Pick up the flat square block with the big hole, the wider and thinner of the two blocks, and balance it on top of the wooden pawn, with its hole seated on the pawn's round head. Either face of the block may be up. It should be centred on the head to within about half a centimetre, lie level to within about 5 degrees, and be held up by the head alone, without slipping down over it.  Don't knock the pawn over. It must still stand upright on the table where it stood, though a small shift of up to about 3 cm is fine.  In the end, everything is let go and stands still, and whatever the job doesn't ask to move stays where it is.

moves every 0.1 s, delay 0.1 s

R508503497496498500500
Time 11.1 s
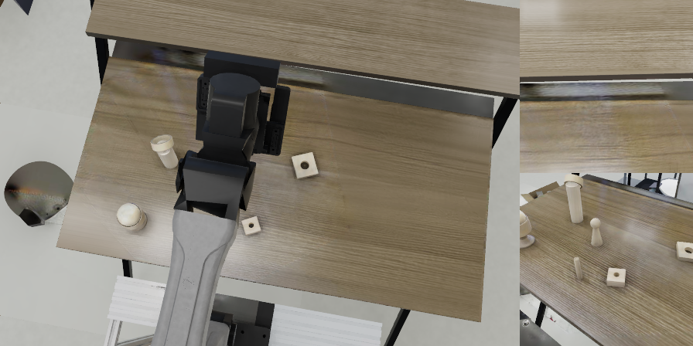C575 R495687320512567573599501483073

R516507494492496500500
R527514489485494500500
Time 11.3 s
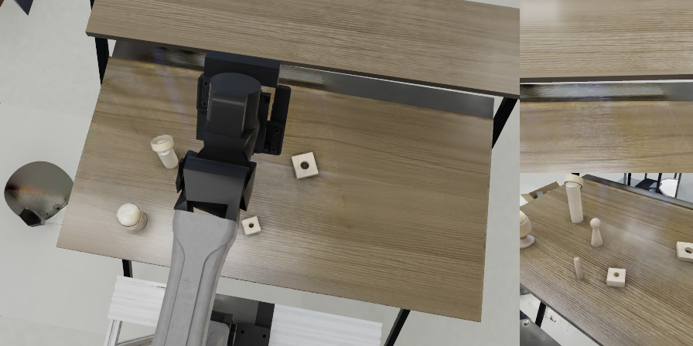C575 R496686321513566574599500483073

R532528483477490500500
R519533483477490502500
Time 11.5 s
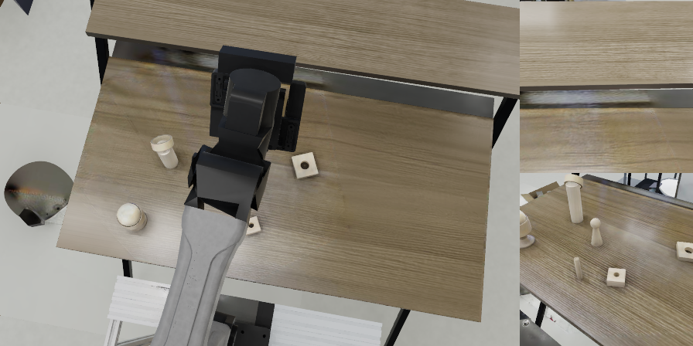C575 R502684321514567573599498483073

R515539478474488503500
R515539476473487504500
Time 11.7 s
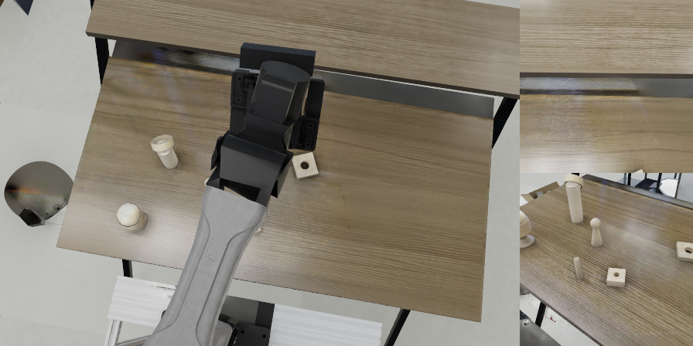C575 R508687320513574566599496486073

R512532480478489504500
R515537478477490503500
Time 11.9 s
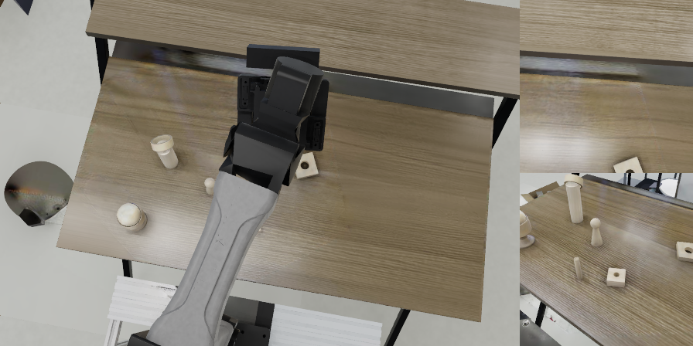C575 R511691318510579560599494491073

R514541477475488504500
R510533481479490504500
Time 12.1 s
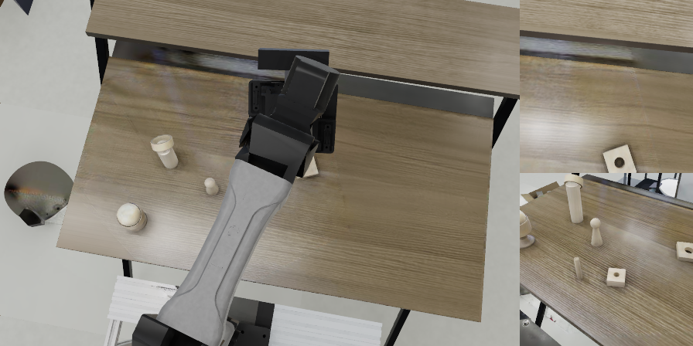C575 R514694317508584554600493495073

R512538481477490504500
R511542479476489504500
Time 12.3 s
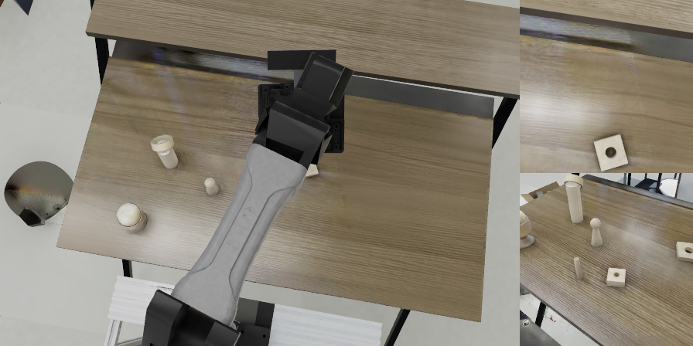C575 R517699315506588547600493499073

R508534482480491503500
R509541480477492503500
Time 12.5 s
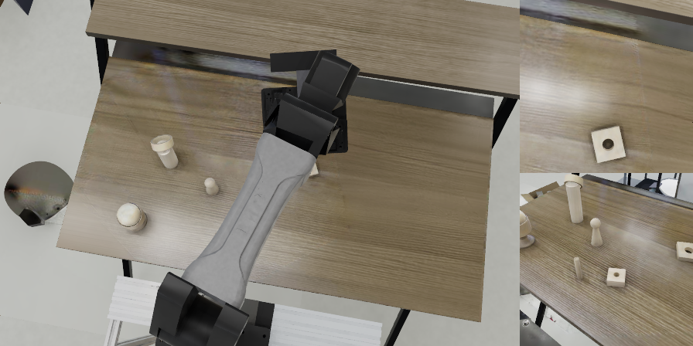C575 R519703315503592540600494504073

R509541479476492502500
R508536481478493502500
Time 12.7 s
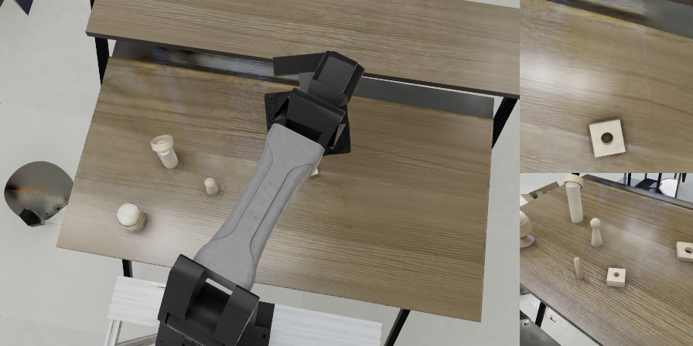C575 R520707314501594534600496509073

R507536481479494501500
R505531482480494500500
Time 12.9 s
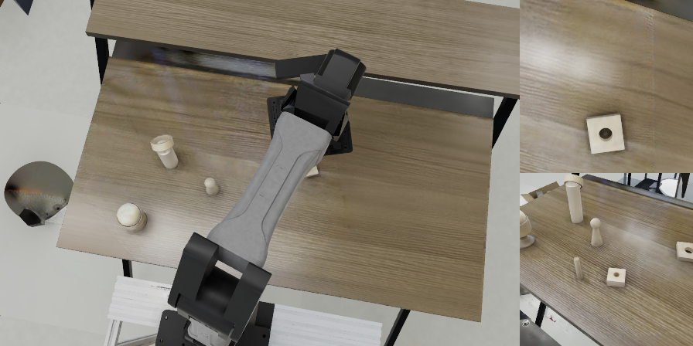C575 R521713313499597526599497512073

R505529483481494500500
R504528484482495500500
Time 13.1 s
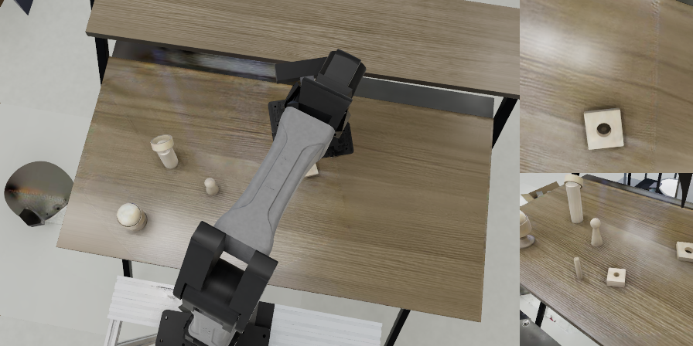C575 R522716312499598521599498514073

R502523484484496501500
R500519485486496501500
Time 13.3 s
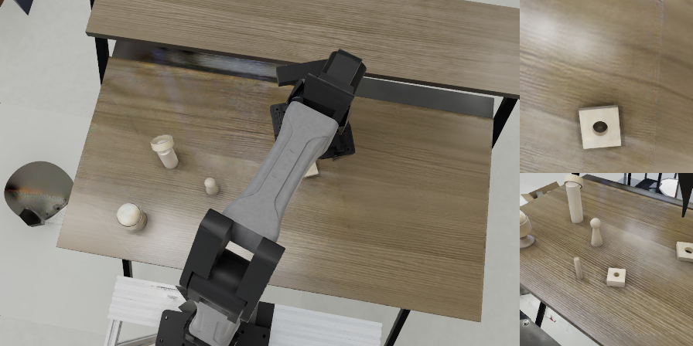C575 R523719312499599516599498516073

R499517487487496501500
R498518487487496501500
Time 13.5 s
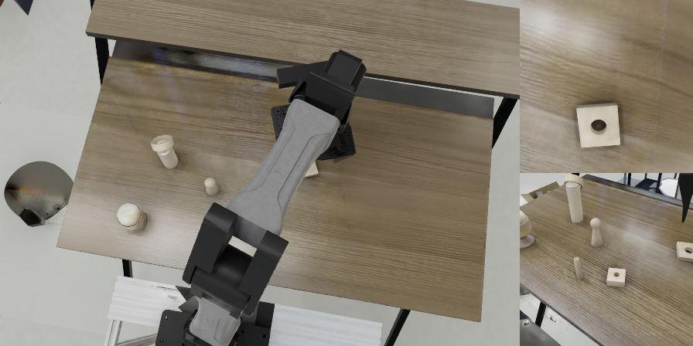C575 R524721311499599513599498517073

R497519487486496501500
R497519487486496501500
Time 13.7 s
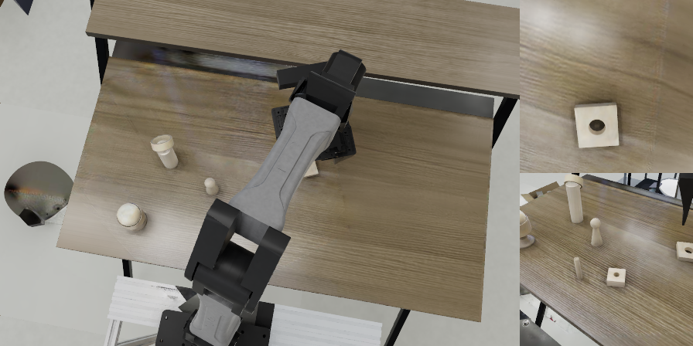C575 R524722311499599511598499518073

R497518487486496501500
R497515487488497501500
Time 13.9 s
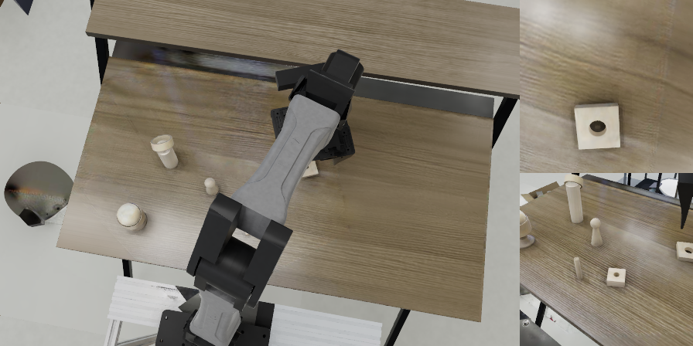C575 R524724311499600509598499519073

R497512487489497501500
R496510488490497501500
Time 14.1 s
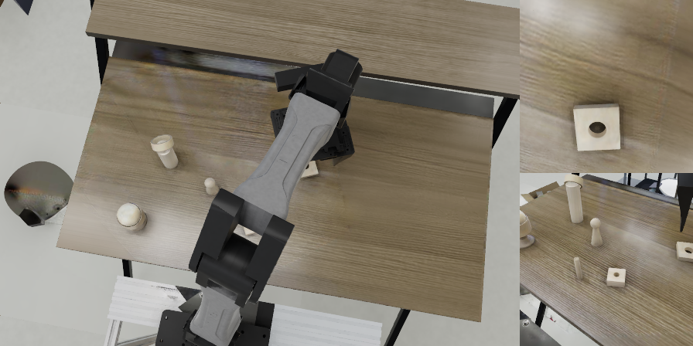C575 R524725311500600507598499520073

R496509488491498501500
R496509488491498502500
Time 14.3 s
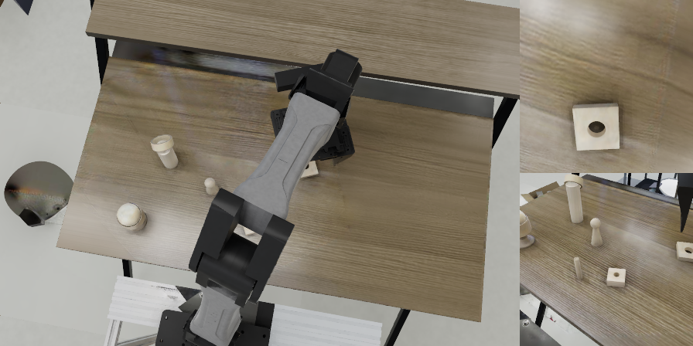C575 R524725311500600507598499520073

R496509488491498502500
R497508489492498502500
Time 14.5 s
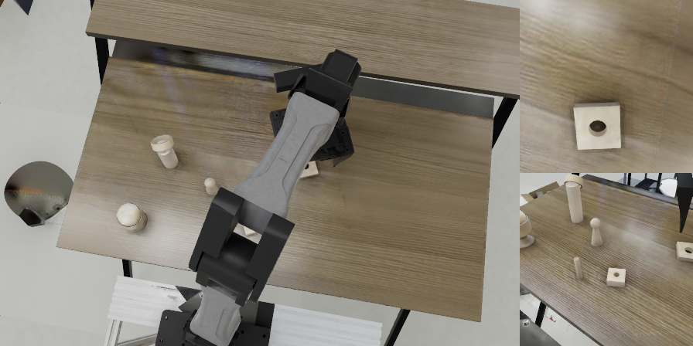C575 R524725310500600505598499521073

R497505492494499501500
R499501496
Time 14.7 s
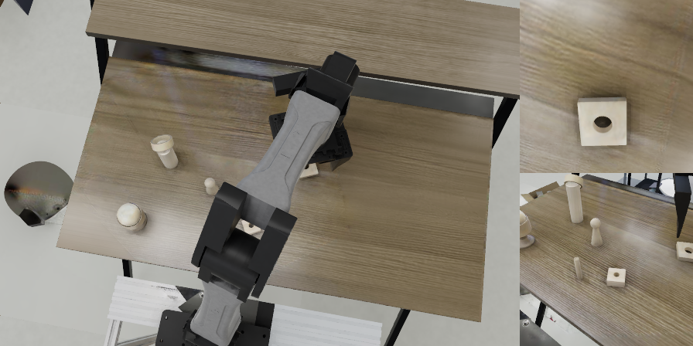C575 R524727309498600500598502521073

R500500499
hold
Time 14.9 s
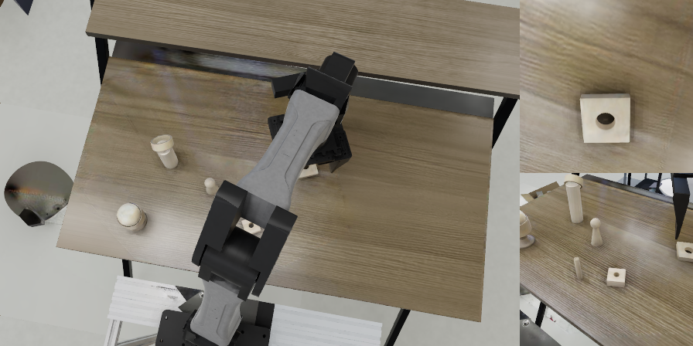C575 R524727308498600499598502522073

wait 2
R497504508
R494509514501499500500
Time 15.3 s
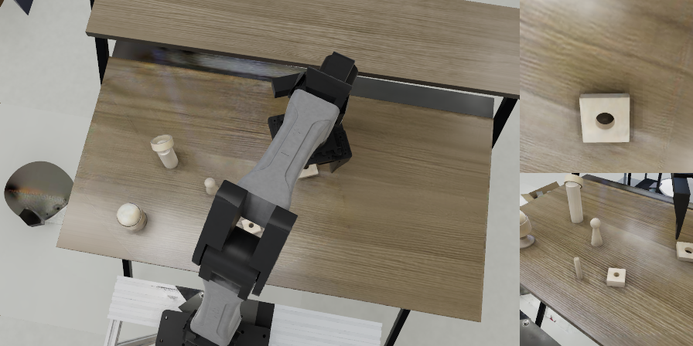C575 R524727308498600498598502522073

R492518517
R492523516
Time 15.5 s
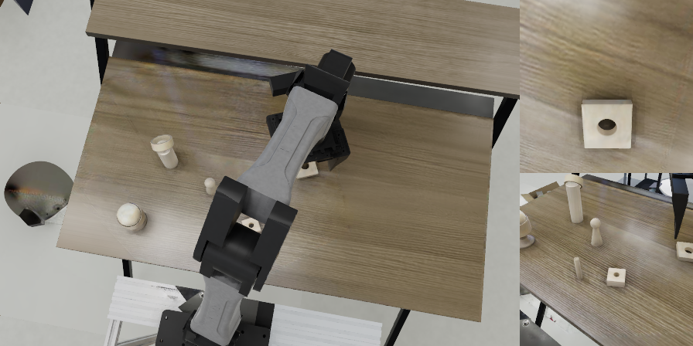C575 R522728310498600497597503524073

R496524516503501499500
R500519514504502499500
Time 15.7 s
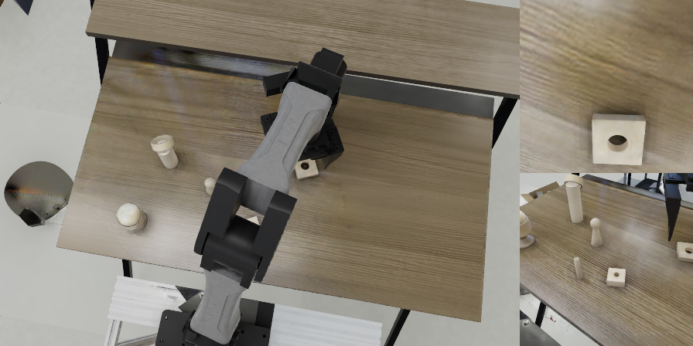C575 R521731311497600495597504526073

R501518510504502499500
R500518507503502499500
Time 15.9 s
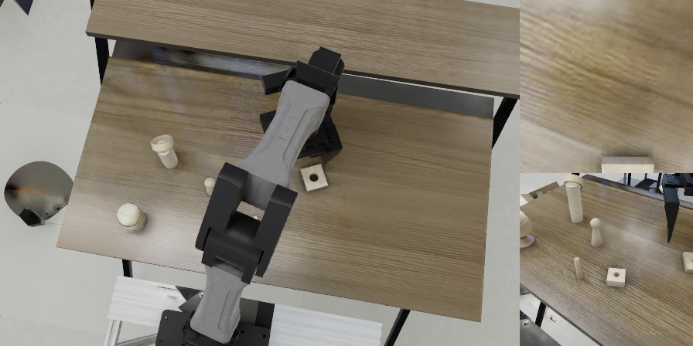C575 R521733313498600496596503526073

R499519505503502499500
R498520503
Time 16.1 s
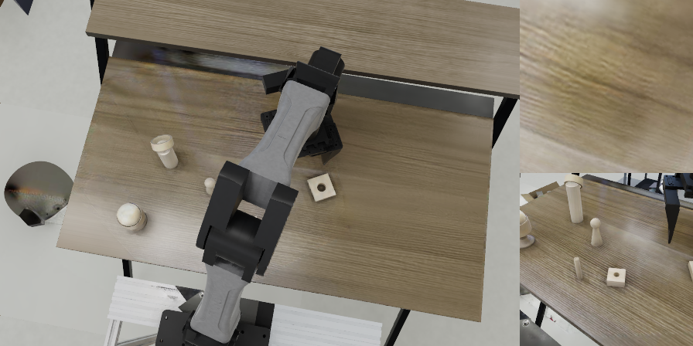C575 R521735314498600497596503526073

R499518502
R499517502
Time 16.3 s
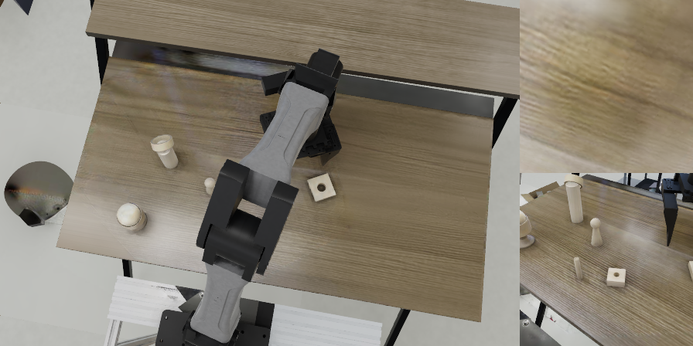C575 R521736314498600497596503527073

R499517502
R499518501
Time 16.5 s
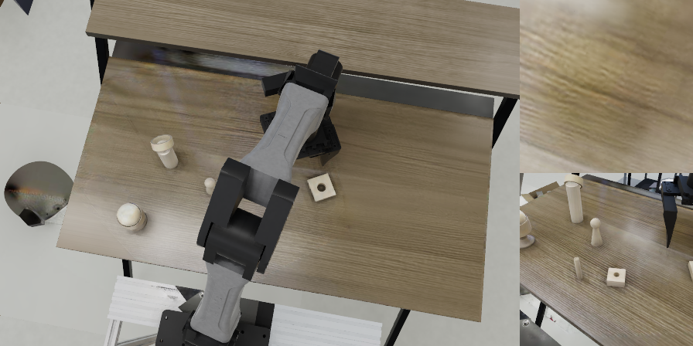C575 R521738314498600498596502527073

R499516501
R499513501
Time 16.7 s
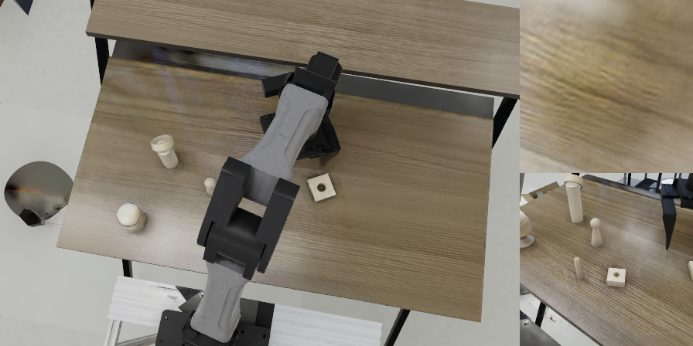C575 R521739314498600498596502527073

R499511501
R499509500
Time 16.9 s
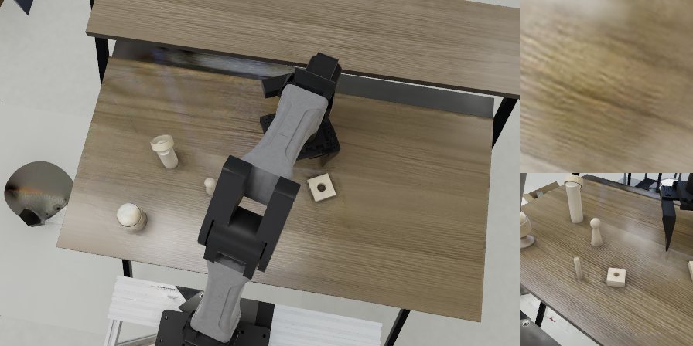C575 R521740314498600498596502527073

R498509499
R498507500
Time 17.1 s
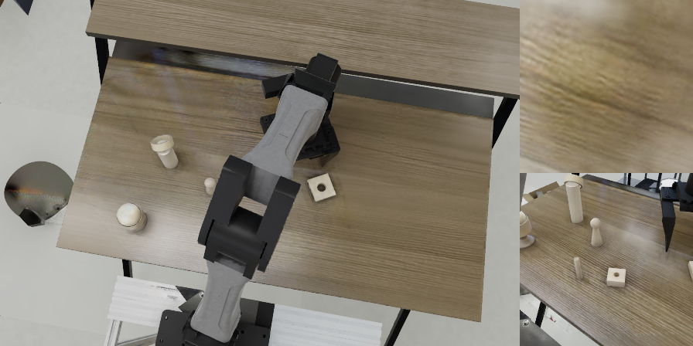C575 R521741314498600498596502526073

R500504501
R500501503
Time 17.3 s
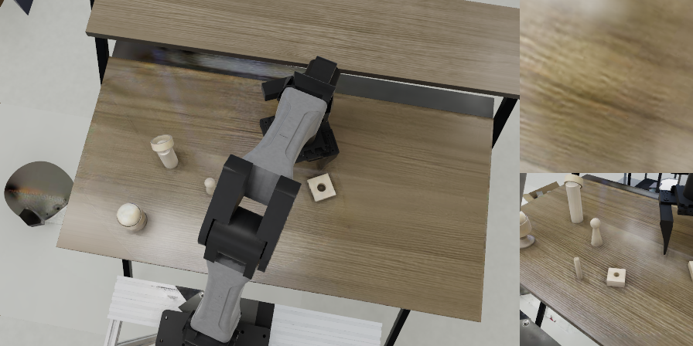C575 R521742314498600498597502525073

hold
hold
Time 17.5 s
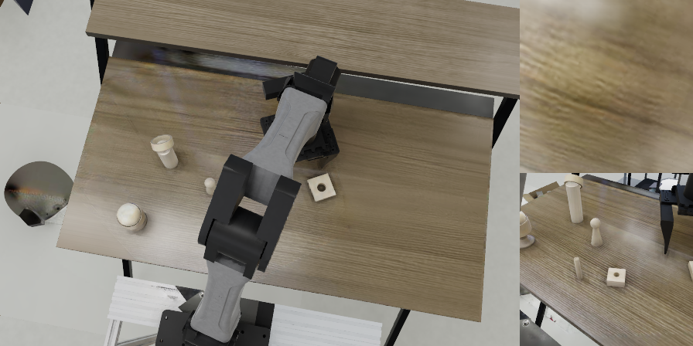C575 R521742314499600499597501525073

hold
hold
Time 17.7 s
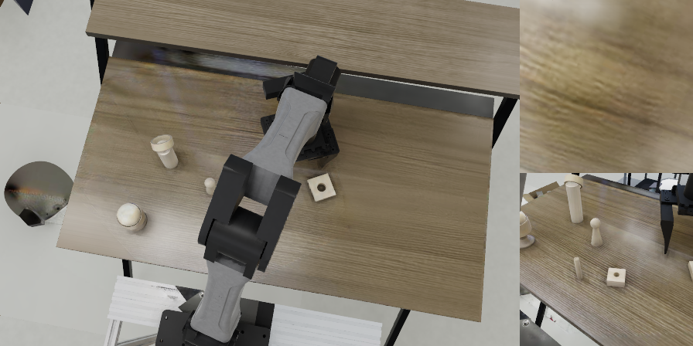C575 R521742314499600499597501525073

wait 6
R500490498499499501500
R500481497499498501500
R508473487499496501500
R517466480500494500500
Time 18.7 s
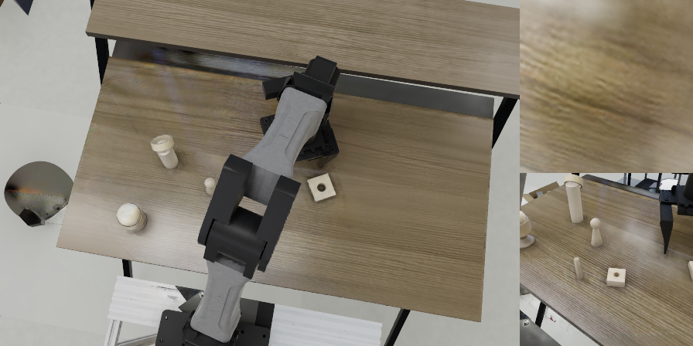C575 R521742314498600498597502525073

R523470476502493500500
R527475474504494499500
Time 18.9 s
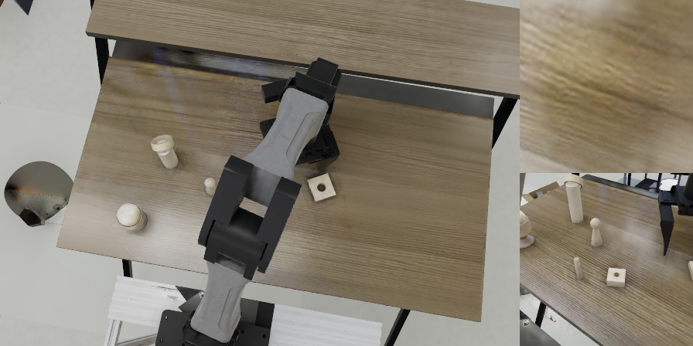C575 R522740311498600496596503527073

R524484473503494499500
R515490480502494500500
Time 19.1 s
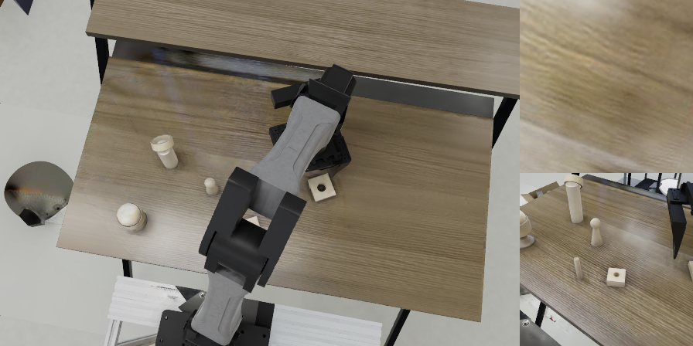C575 R526737307498600497596503528073

R510496491502494499500
R508497499504495498500
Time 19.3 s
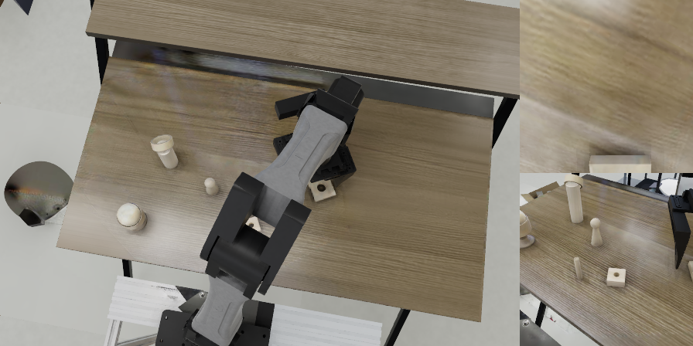C575 R527738303496600495595505530073

R508499502505496498500
R509499503505497497500
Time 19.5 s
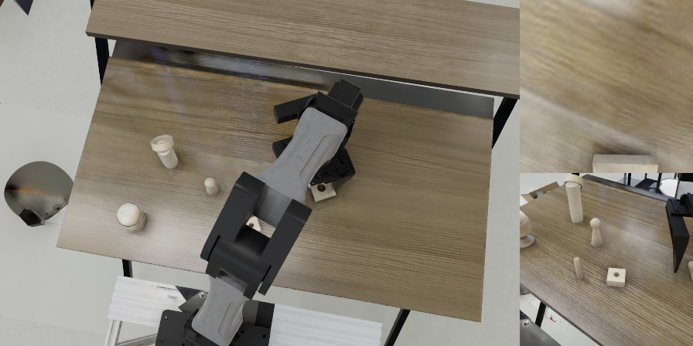C575 R527739302496600494595506531073

R509500504505497498500
R509503504505498498500
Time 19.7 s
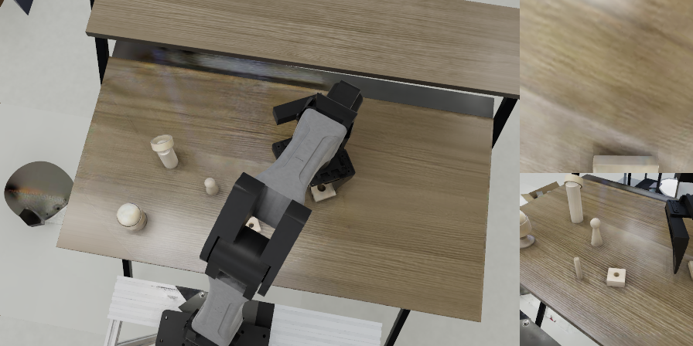C575 R527740302496600494595505532073

R509506504505498498500
R508507504504498498500
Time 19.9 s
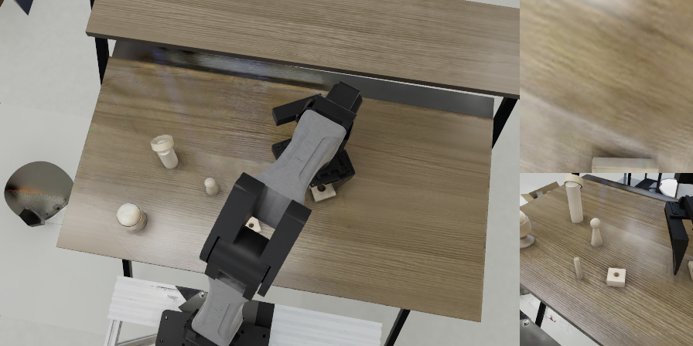C575 R527741302497600495594505533073

R509503505504499498500
R509500505504499498500
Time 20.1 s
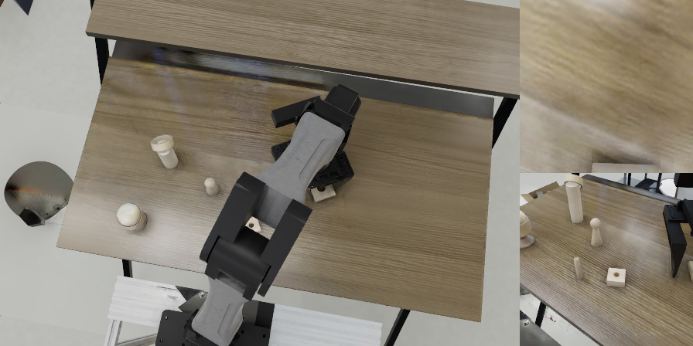C575 R527742302497600495594504533073

R509500504504499499500
R508500504504499499500
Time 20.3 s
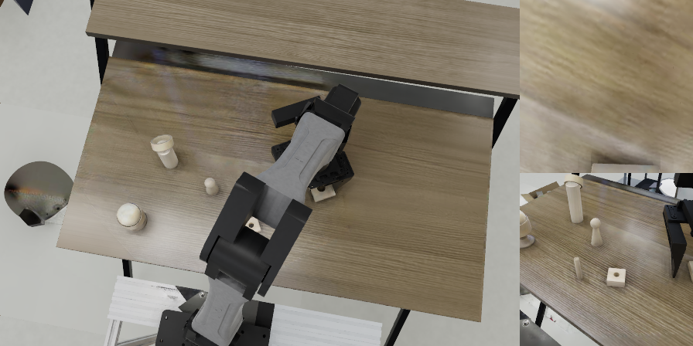C575 R527742302497600495594504533073

R509500504504499499500
R509500504504499499500
R508500504504499498500
R508500504504500498500
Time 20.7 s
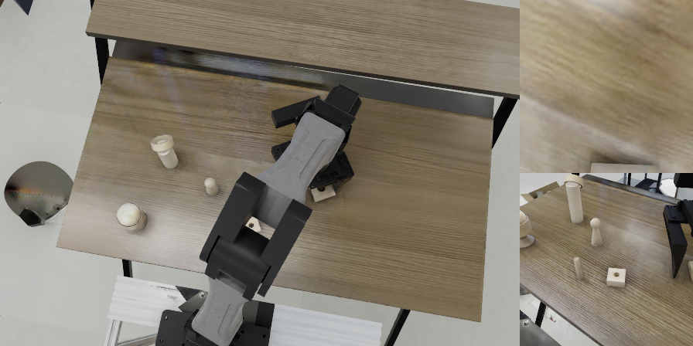C575 R527742302497600495594504534073

R508500504503500498500
R508500504503500499500
R507500504504500499500
R507500505504500499500
R508500504503500498500
R508500504503500498460
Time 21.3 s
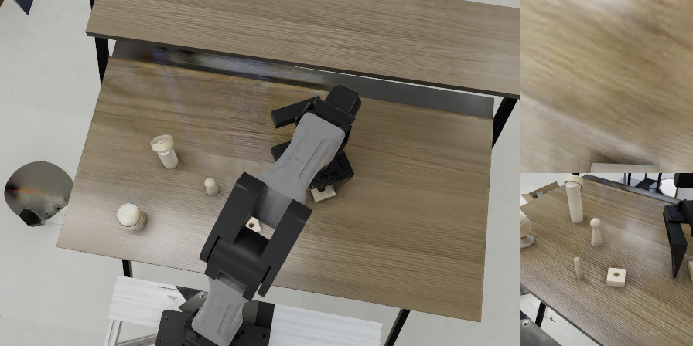C575 R527742302497600496594504534073

R508500504503500498460
R505499502502500499468
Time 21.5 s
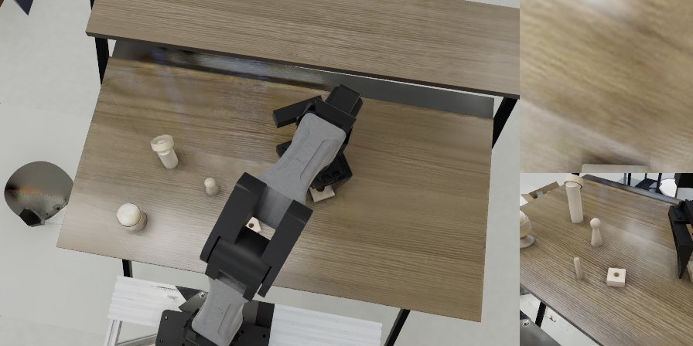C575 R529742302498600497594503534050

R500499500501499500488
R500499500501499500489
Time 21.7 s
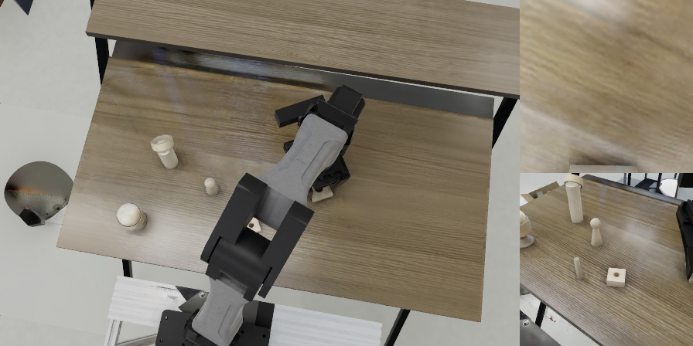C575 R529742303498600498594502534040

R500499500501499500489
R500499500500500500489
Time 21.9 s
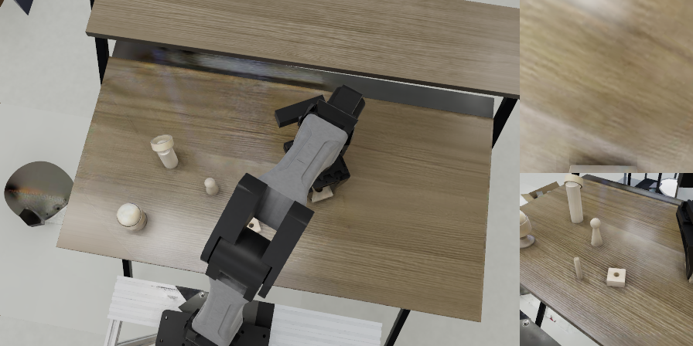C575 R529742303498600498594502534040

hold
hold
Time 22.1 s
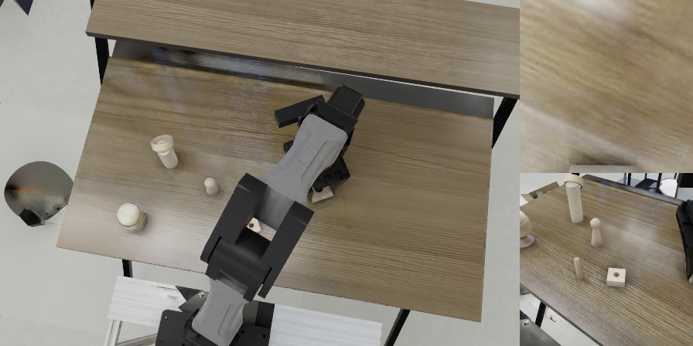C575 R529742303498600498594502534040

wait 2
R500486500500502500490
R499473500500503500490
R491454500500506500490
R484436500501509500490
R467430499501511500490
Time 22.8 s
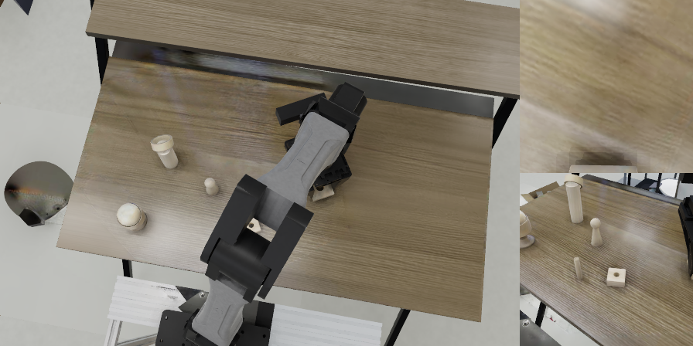C575 R529738303499600499595502533040

R451433495500511501490
R440451492497510502490
